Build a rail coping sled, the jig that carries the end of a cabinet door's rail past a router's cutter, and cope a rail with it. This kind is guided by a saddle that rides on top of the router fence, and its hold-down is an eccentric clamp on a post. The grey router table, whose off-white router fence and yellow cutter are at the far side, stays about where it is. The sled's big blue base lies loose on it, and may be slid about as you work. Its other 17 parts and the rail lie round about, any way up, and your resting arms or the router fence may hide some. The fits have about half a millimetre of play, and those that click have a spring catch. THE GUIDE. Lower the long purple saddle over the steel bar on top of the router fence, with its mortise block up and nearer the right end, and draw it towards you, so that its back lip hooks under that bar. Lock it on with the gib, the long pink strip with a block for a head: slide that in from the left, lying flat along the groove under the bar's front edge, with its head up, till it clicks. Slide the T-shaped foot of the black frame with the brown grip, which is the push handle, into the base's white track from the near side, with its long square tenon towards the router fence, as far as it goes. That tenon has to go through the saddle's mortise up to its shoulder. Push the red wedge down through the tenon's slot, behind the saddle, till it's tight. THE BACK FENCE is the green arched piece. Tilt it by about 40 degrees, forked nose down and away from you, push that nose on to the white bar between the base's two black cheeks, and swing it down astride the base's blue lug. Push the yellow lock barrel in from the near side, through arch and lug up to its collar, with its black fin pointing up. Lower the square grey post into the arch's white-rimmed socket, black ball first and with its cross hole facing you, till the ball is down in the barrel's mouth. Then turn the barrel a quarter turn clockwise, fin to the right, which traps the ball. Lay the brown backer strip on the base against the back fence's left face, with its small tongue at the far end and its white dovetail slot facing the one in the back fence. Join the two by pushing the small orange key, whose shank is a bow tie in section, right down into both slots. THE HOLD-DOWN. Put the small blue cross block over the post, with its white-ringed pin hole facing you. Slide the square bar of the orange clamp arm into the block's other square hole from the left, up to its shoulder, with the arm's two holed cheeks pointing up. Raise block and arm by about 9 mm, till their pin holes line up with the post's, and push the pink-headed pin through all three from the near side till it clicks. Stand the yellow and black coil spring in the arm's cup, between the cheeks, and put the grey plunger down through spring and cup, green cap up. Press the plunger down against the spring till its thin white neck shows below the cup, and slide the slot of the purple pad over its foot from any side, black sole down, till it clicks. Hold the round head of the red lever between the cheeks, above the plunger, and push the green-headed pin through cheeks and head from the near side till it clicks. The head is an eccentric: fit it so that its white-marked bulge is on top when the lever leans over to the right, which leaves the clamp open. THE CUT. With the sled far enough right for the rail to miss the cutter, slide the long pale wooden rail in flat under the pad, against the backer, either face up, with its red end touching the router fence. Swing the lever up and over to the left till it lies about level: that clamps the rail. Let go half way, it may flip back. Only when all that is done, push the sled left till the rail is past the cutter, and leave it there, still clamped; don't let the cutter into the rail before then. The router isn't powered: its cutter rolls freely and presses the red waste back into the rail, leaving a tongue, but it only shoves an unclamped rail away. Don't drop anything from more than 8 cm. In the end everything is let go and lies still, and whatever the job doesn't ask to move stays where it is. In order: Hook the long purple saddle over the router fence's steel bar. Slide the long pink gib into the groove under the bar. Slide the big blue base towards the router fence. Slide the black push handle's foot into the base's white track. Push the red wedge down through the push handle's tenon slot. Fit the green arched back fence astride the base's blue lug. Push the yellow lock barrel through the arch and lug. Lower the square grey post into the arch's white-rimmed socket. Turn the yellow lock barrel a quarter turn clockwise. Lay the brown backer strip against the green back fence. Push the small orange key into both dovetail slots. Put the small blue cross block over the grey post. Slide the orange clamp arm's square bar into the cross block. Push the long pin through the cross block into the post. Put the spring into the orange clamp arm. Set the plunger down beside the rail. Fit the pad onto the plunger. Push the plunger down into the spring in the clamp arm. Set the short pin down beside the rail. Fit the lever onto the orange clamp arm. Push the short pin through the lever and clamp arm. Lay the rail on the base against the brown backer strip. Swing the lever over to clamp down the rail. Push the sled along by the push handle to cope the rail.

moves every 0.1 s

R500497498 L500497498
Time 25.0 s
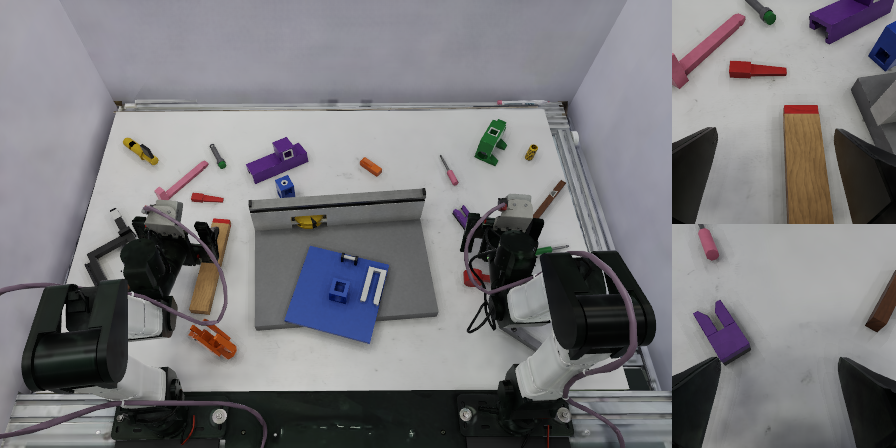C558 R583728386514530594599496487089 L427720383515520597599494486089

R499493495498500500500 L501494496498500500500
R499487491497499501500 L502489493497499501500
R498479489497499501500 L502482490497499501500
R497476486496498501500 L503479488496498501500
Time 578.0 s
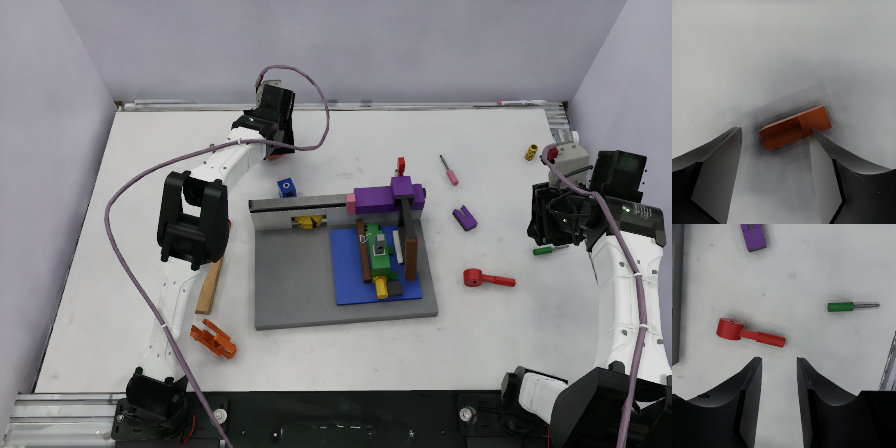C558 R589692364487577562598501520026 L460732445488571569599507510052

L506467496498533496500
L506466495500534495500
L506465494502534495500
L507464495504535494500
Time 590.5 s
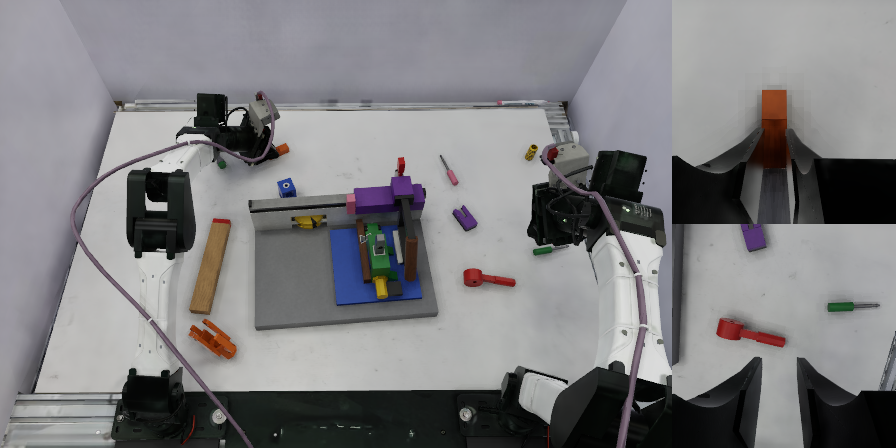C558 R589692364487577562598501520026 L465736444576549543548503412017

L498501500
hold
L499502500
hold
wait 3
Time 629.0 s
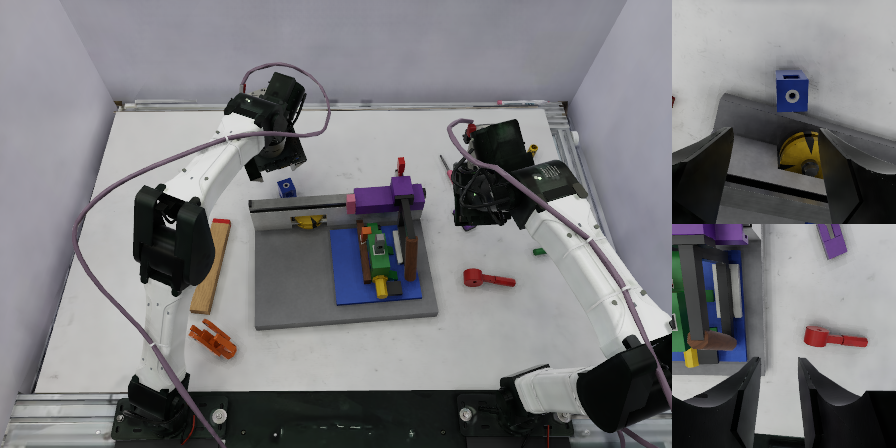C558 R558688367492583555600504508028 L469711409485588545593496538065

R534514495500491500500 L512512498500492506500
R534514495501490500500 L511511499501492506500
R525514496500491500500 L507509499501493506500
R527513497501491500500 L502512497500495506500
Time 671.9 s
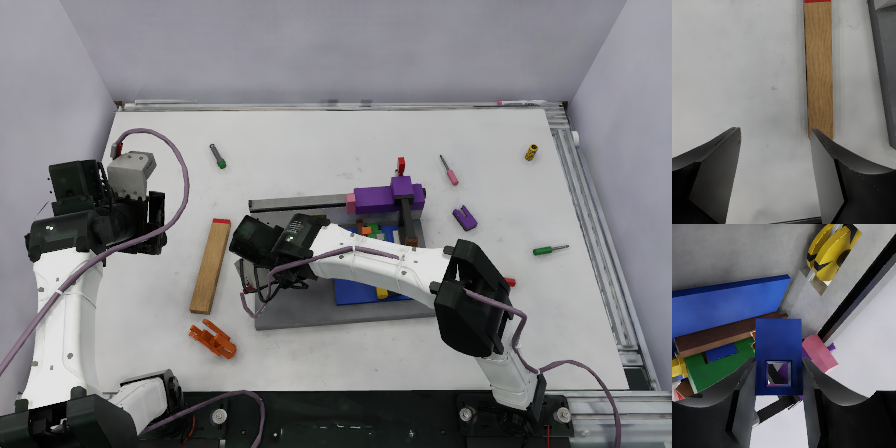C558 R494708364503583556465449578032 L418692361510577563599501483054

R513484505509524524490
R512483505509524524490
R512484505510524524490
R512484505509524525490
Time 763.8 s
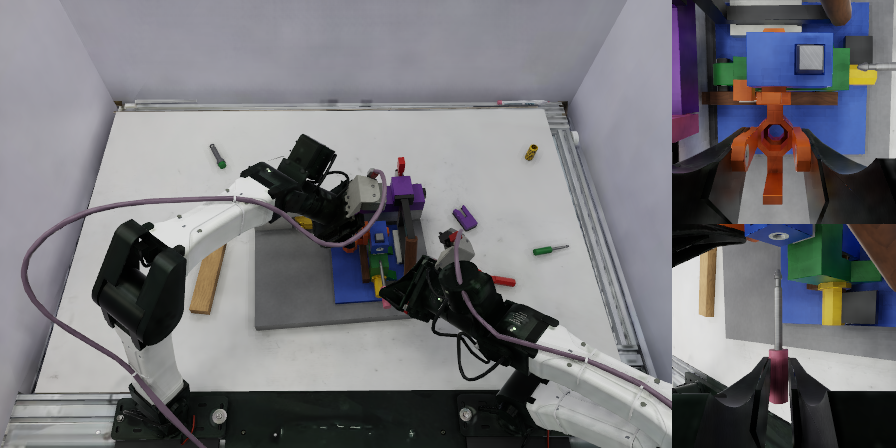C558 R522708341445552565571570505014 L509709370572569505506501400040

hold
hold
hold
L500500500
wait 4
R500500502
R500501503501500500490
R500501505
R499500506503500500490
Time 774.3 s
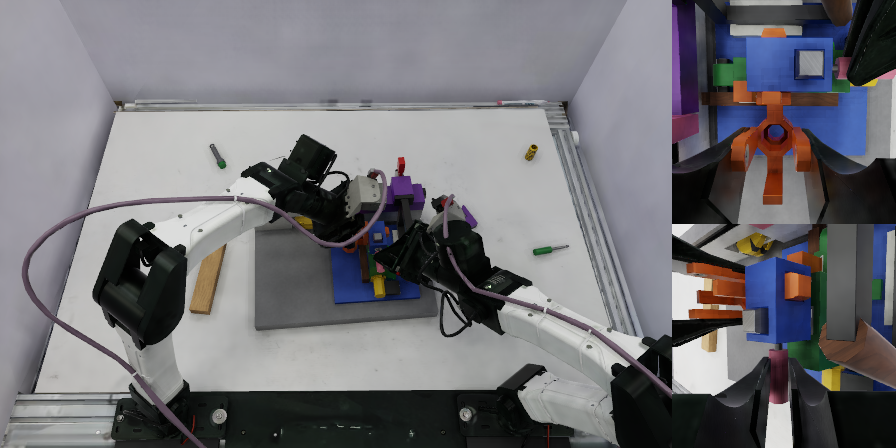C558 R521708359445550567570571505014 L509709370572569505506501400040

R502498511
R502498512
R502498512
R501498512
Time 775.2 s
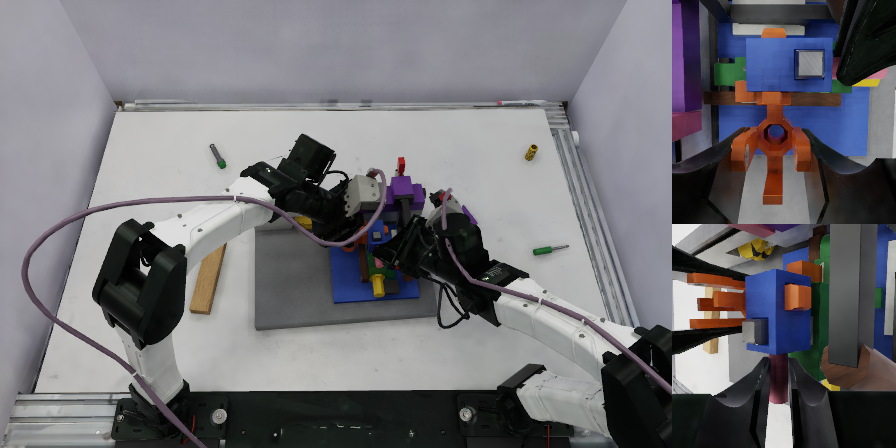C558 R520708361444550566570571505014 L508709370572569506507502400040

R503500501 L500500500500500500517
R502500500 L500500500500500500517
R502500501 L499501502
R503500501 L488499502
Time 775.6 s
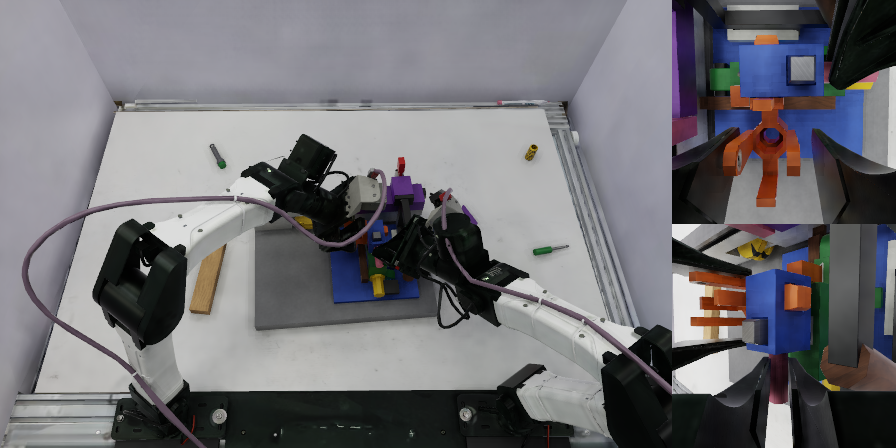C558 R520708361444550566570571505014 L509709370573568504506501400055

R503500501 L478496502
R503500501 L467493501
R503500501 L457490499
R502500501 L450492498501493503500
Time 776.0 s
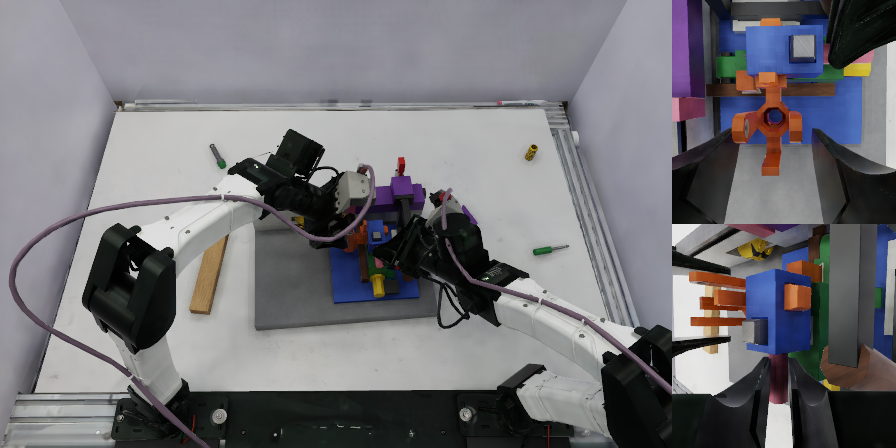C558 R520708361444550566570571505014 L504705370574567506506502400055

R502500500 L449497494499488505500
R502500500 L447502491497483506500
R503500501 L445503493497478506500
R503500501 L452506497497479507500
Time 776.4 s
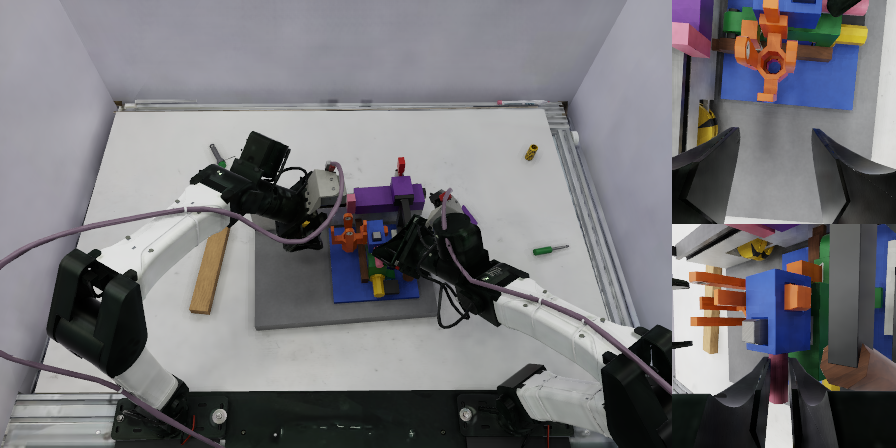C558 R520708361444550566570571505014 L491701367573567513517501402055

R502500501 L450506500497477507500
R502500500 L449506500497475508500
R502500500 L453510500496478508500
R503500501 L449508499496476508500
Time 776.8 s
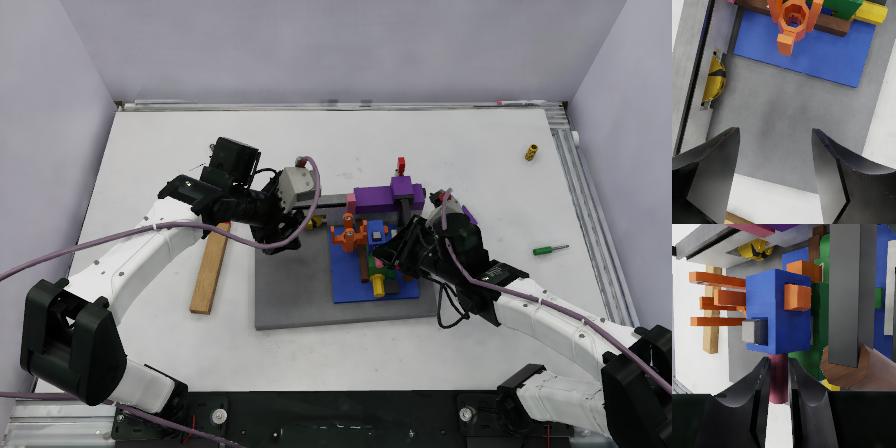C558 R520708361444550566570571505014 L481699367569568525534500406055

R503500501 L447507499496475508500
R503500501 L452511498495477508500
L448510496495475508500
L447509496495474507500
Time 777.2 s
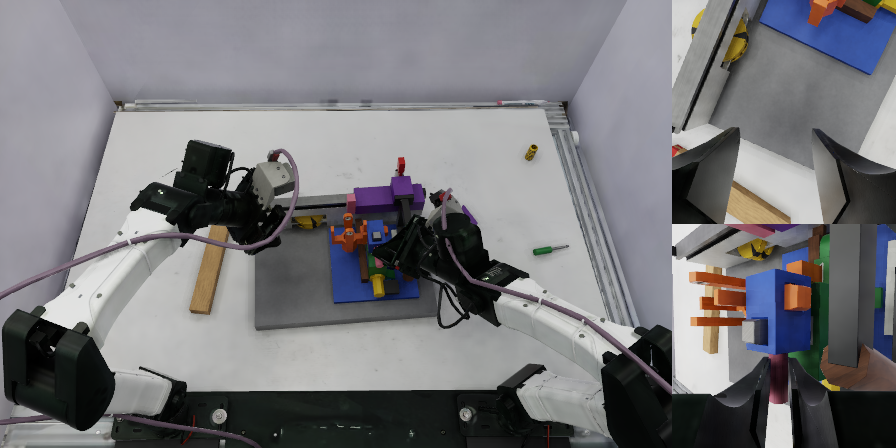C558 R520708361444550566570571505014 L470696366563569536550500413055

L452512496495477507500
L449510495495476507500
L448510495494475507500
L453513495494478507500
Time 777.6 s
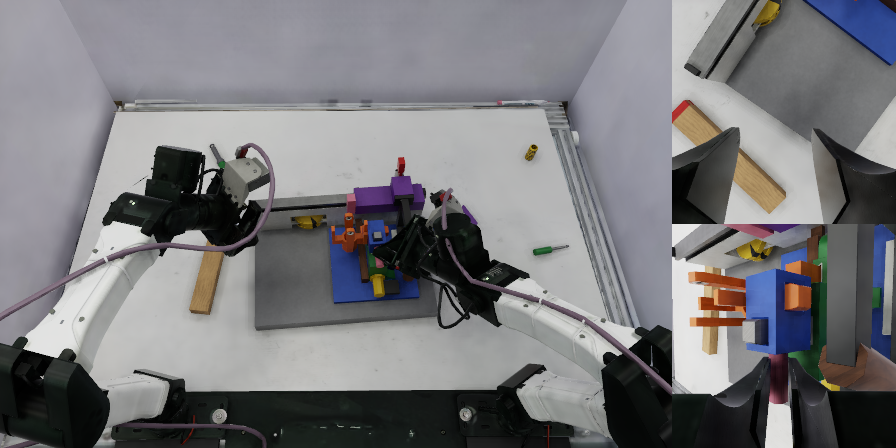C558 R520708361445550566570571505014 L459694365554570546565499424055

L449512494494476507500
L448511492494475506500
L455513493494478506500
L453512492494477506500
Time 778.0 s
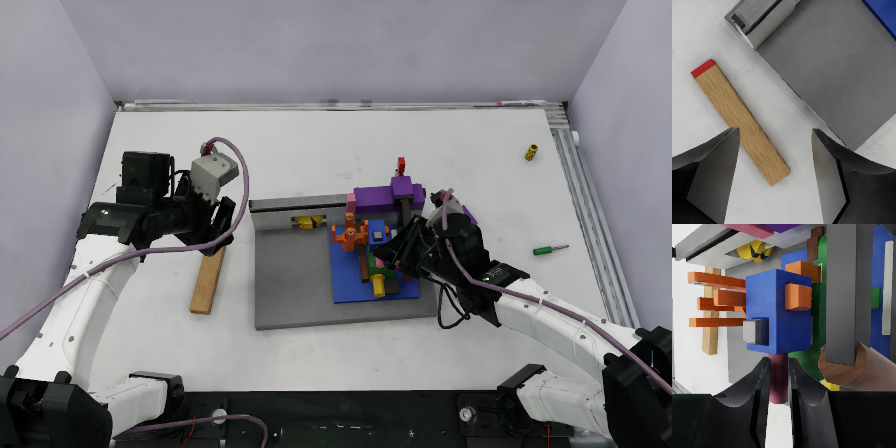C558 R520708361445550567570571505014 L448693365545571554577499437055

L453511492494477505500
L448512492493475505500
L447511491493474505500
L452511491494477505500
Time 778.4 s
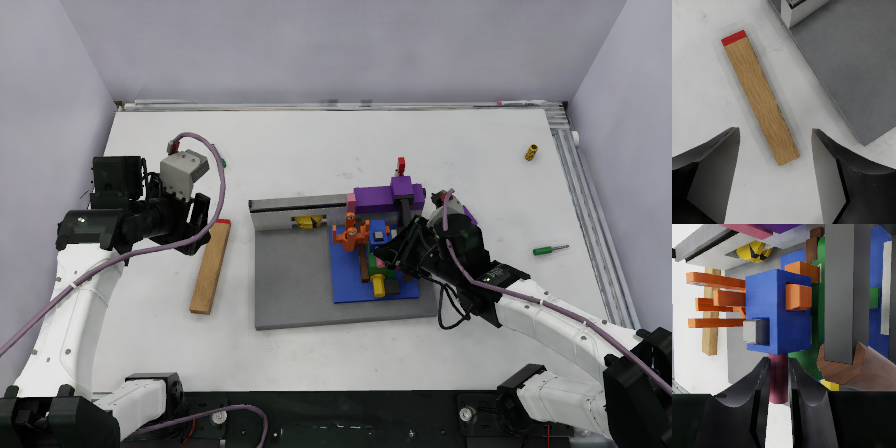C558 R521708361445550567570571505014 L437691363534572560588498452055

L455510491494478505500
L465510493495483505500
L468509493495484505500
L470508494495485505500
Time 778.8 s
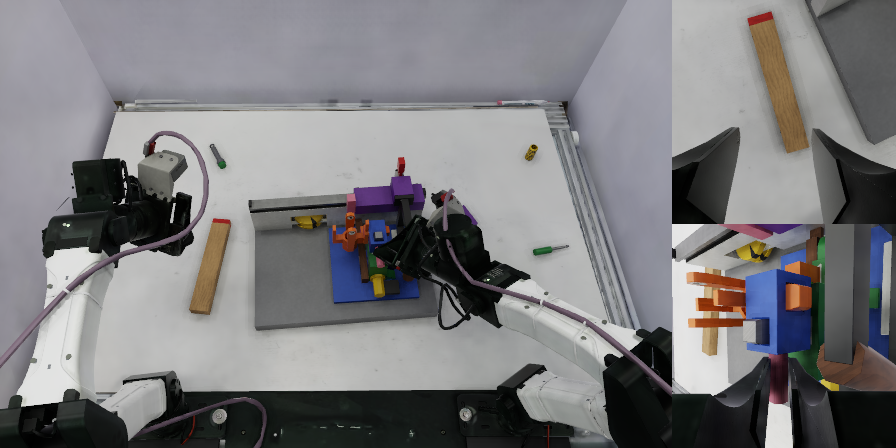C558 R521708361445550567570571505014 L429691362527574562593498463055

L471508494496486504500
L472506495496487504500
L474505495497488504500
L476505496497488505500
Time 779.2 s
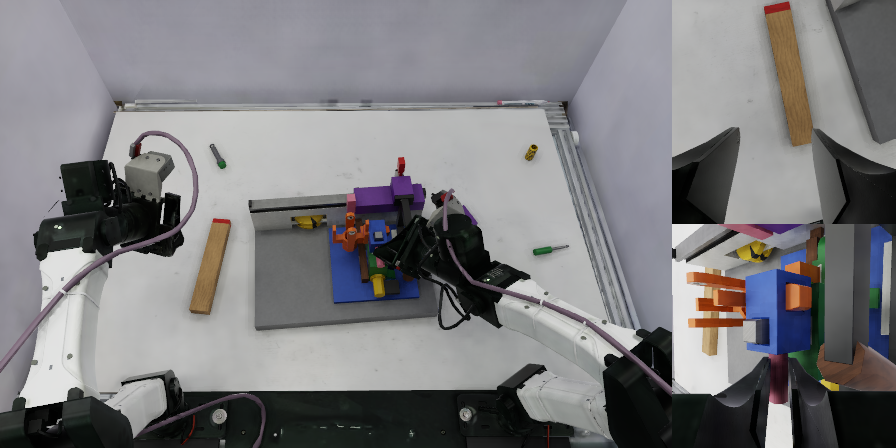C558 R521708361445550567570571505014 L425692361522575563595497470055

L479504497497490505500
L479503497498490505500
L477502497498489504500
L478502497498490504500
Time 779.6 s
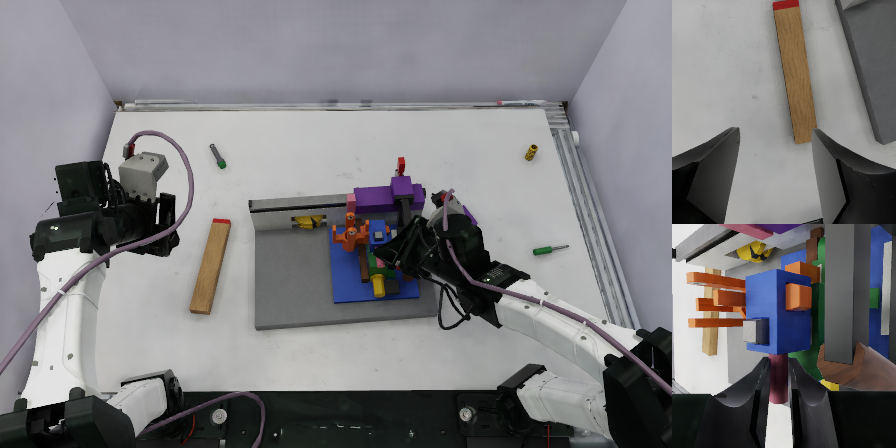C558 R521708361445550567570571505014 L423692361520575563596497474055

L479502497498490505500
L480502497498490505500
L481502497498491505500
L482502498498491505500
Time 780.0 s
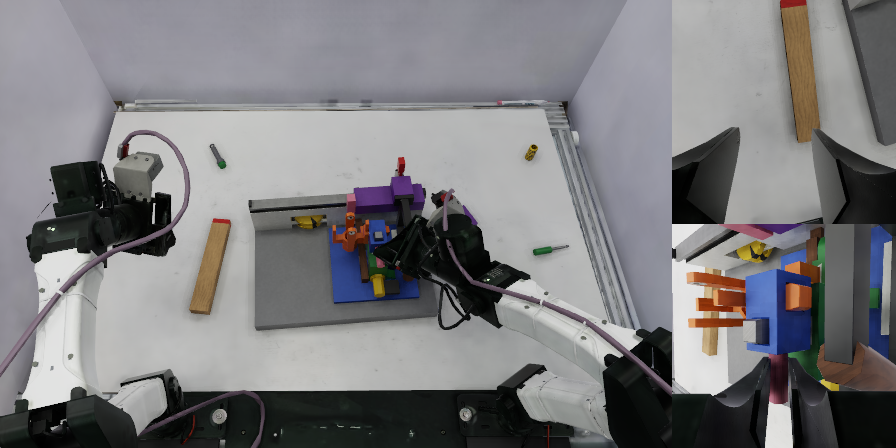C558 R521708361445550567570571505014 L421692361518575563597497476055

L484502498498492504500
L485503498498493504500
L485503498498493504500
L485503498498493504500
L485503498498493505500
L485503498498493505500
L485503498498493504500
L485503498498493504500
L486503498498493504500
L486503498498494504500
L486503498498494504500
L486503498498494504500
L486503498498494505500
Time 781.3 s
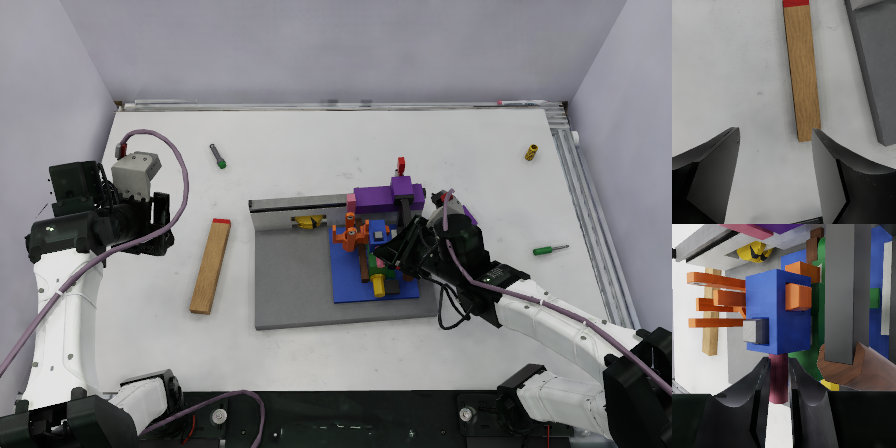C558 R521708361445550567570571505014 L421692361517575563597497477055

L486503498498494505500
L487503499499494504500
L488503499499495504500
L489503499499495503500
L490503499499495503500
L490503499499495503500
L490503499499496503500
L490503499499496503500
L490503499499496503500
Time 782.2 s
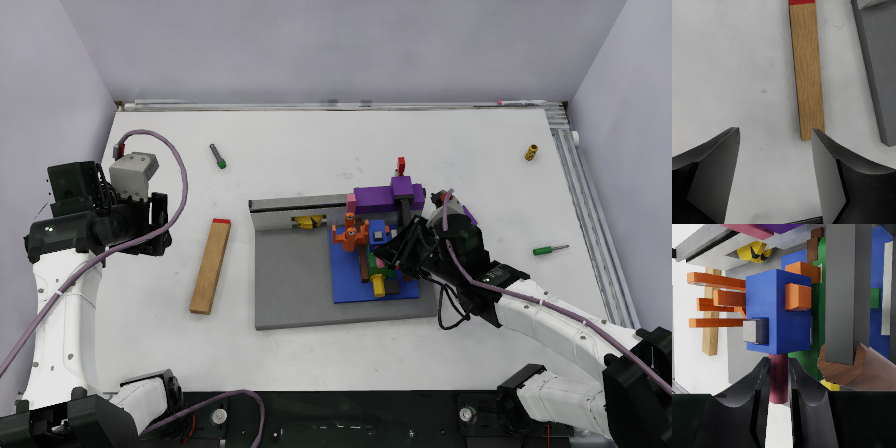C558 R521708361445550567570571505014 L420692360515576563598498479056

L490503499499496503500
L491502499499496503500
L492502499499496503500
L493502499499497503500
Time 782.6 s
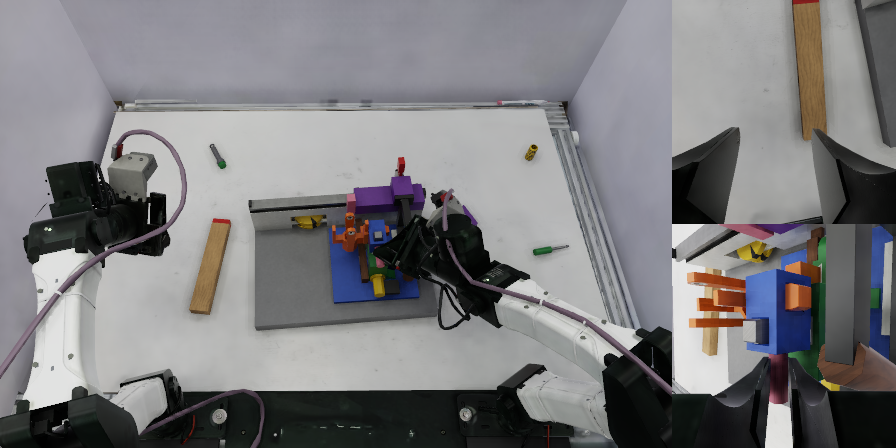C558 R521708361445550567570571505014 L419692360514576563598498480056

L493502499499497503500
L494502500499497502500
L494502500499497502500
R501502497499499500490 L494502500499497502500
R502503495 L494502500499497502500
R502503495498499499490 L494502500499497502500
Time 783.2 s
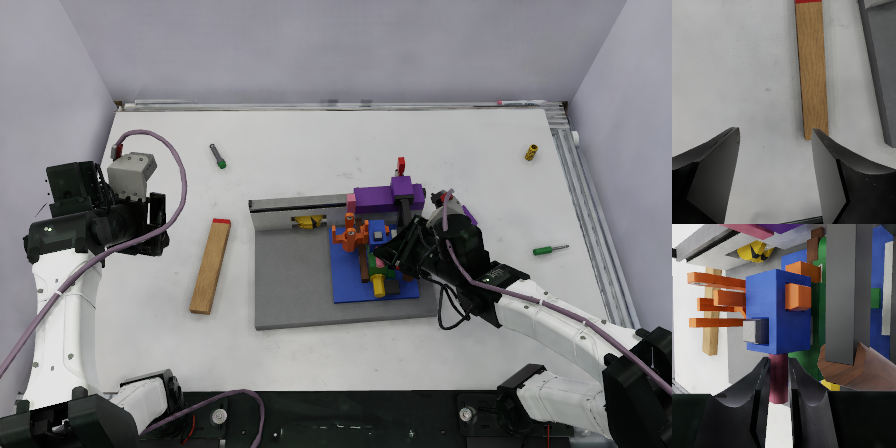C558 R520708361445550567570571505014 L419692360513576563598499481056

R501505492 L495502500499498502500
R501506490497498499490 L496502500
R501506489496498499490 L498501500
R502508488496498499490
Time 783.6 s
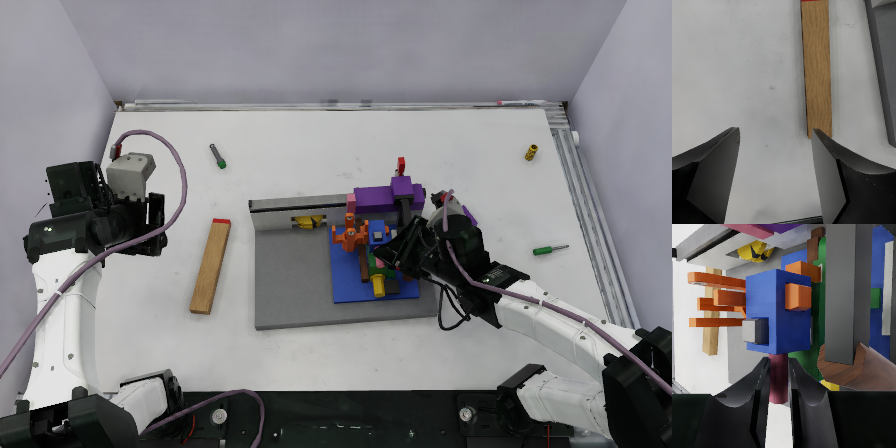C558 R520708361445549567570571505014 L418692360511577563598500482056

R502509486495498498490
R502510485495497498490
R502511484494497498490
R502513482493497498490
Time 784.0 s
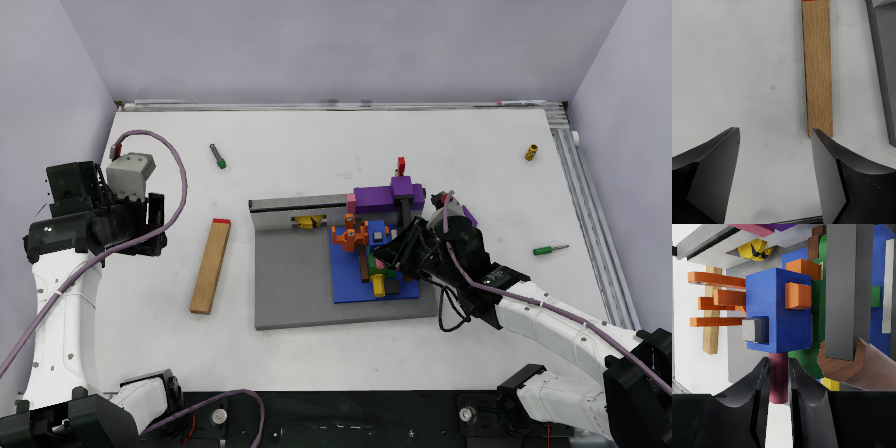C558 R520708361444549567570571506014 L417692360511577563598501482056

R502513482493497498490
R502513483493497498490
R502512484493497498490
R500500500500500500490
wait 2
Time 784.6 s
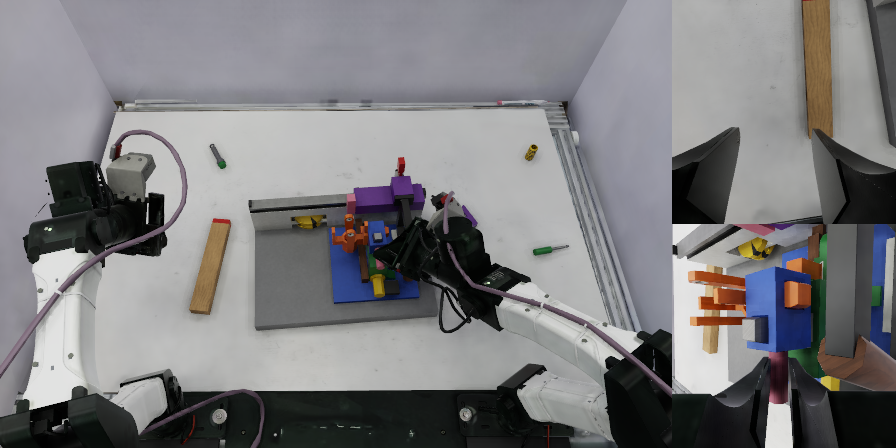C558 R520708360444549567570571506014 L417692360511577563598501482056

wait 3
R499500499
R499500500
R499500501
hold
R499500502
hold
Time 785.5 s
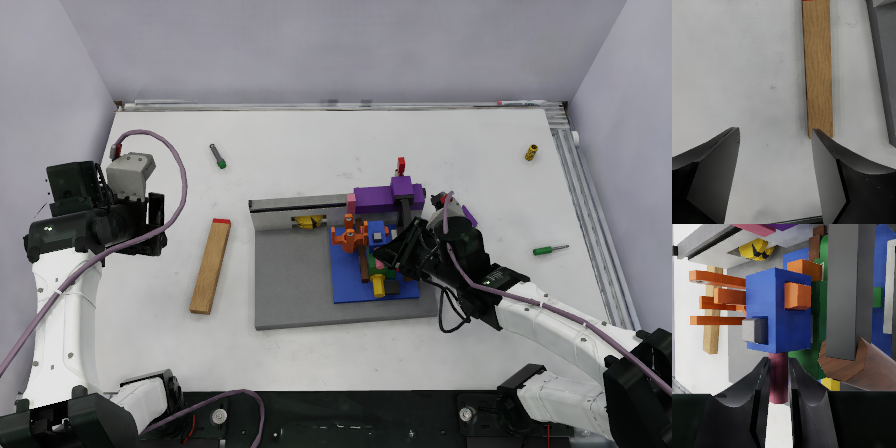C558 R520708361444549567570572506014 L417692360511577563598500482056

hold
hold
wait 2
R499500500499499500517
R499500500499499500517
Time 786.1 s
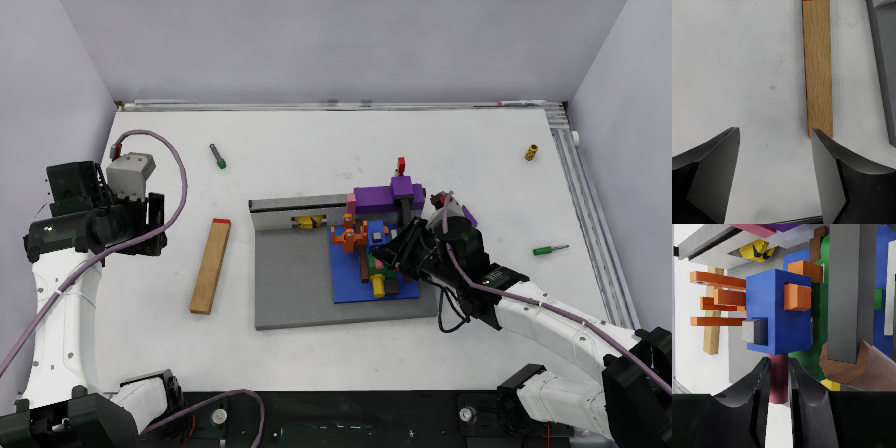C558 R520708361444549567570572506021 L417692360511577563598500482056

R499500500499499500515
hold
hold
hold
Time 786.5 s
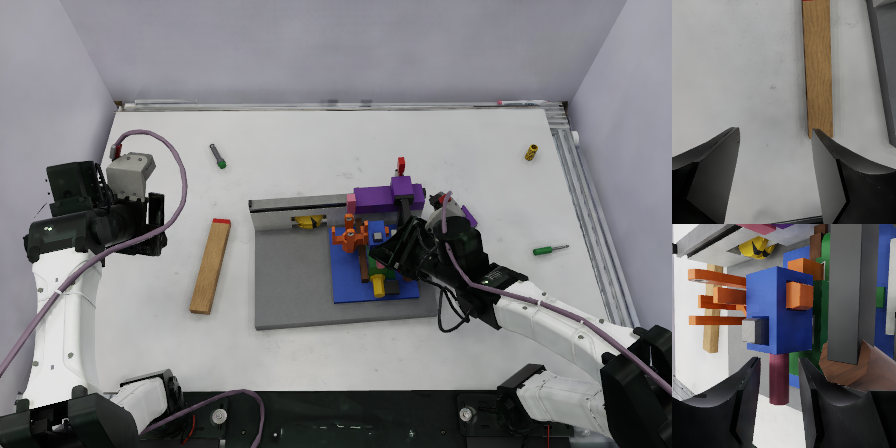C558 R520709361443549566569572506029 L417692360511577563598500482056

R501498501
R507493496
R514489490
R521483485
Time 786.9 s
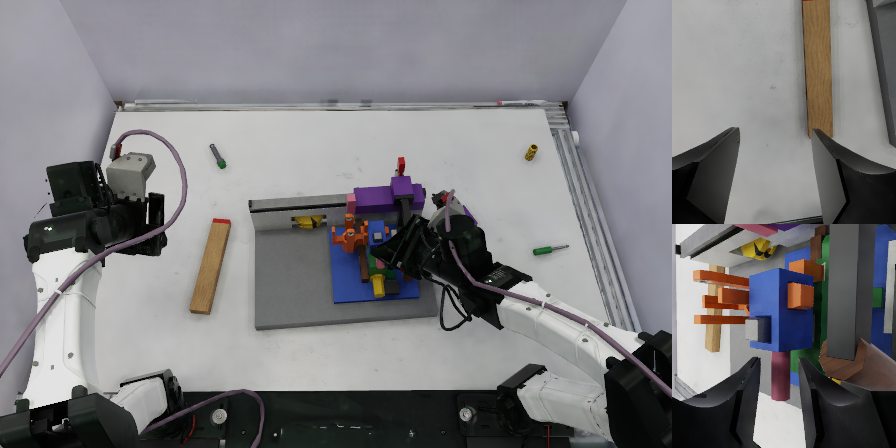C558 R521706360443548567569572507029 L417692360511577563598500482056

R525479481
R528477480502498499524
R530477481503495498524
R534479490505493495518
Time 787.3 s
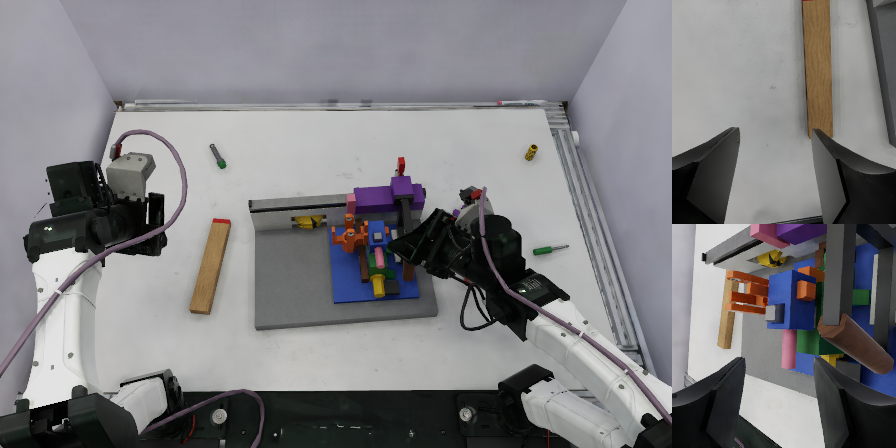C558 R530696358443542570567573511052 L417692360511577563598500482056

R535481498506492493500
R533485503507492492500
R530492507507491492500
R529495511507492491500
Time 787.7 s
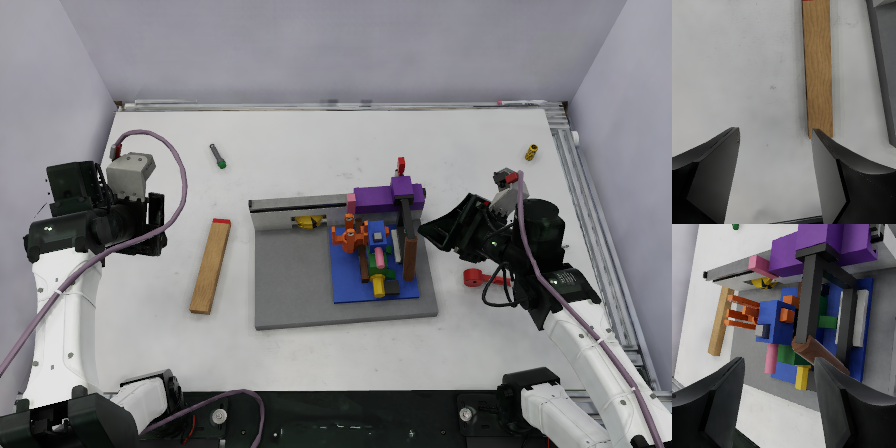C558 R543689362445538574571567519053 L417692360511577563598500482056

R529497516507492491500
R518499510505493493500
R517500512505494493500
R518501515506495493500
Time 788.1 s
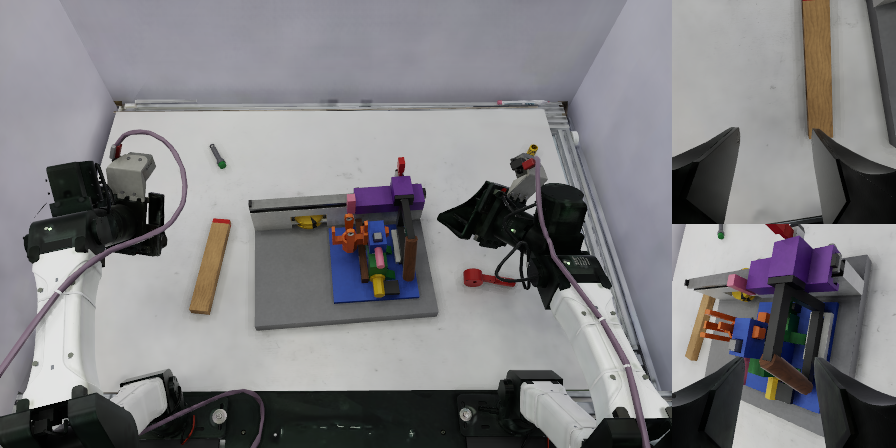C558 R551688368446538575576561524053 L417692360511577563598500482056

R526500524507497492500
R521500519506498494500
R519499520507498494500
R519499523507498493500
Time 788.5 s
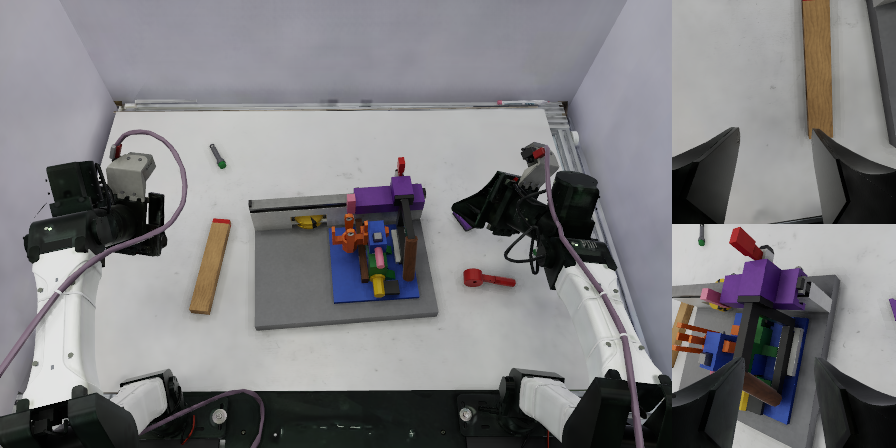C558 R559690375448539576579555526053 L417692360511577563598500482056

R526500530508500492500
R520500524506500493500
R520502523506500493500
R521501524506500493500
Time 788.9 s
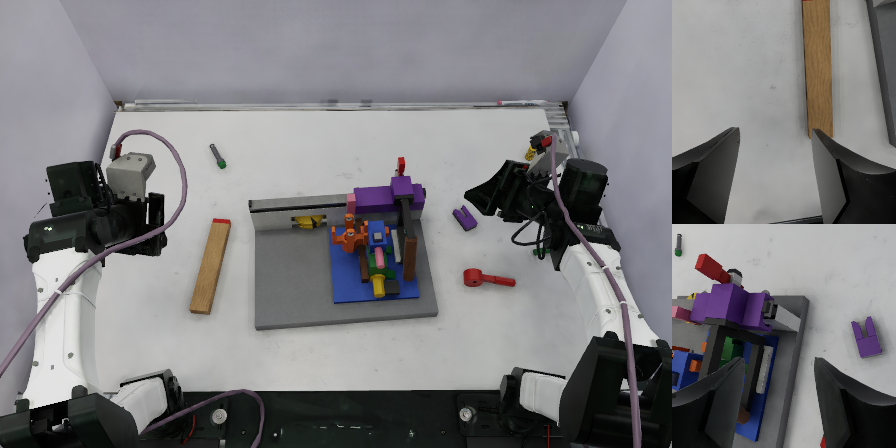C558 R567691383453539579583548526053 L417692360511577563598500482056

R528503531507501492500
R521504524505501493500
R520505523505501493500
R521504525505502492500
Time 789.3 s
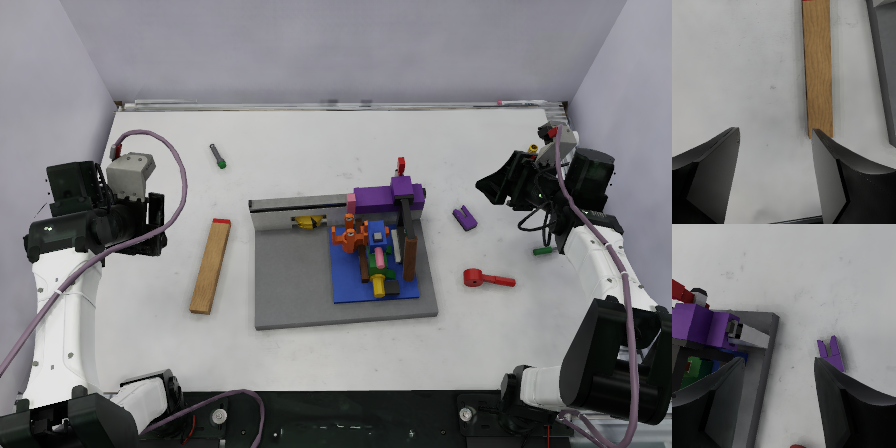C558 R574694391456539581587542526053 L417692360511577563598500482056

R529506532505503491500
R524506525504503493500
R525508525503504492500
R526509525503505491500
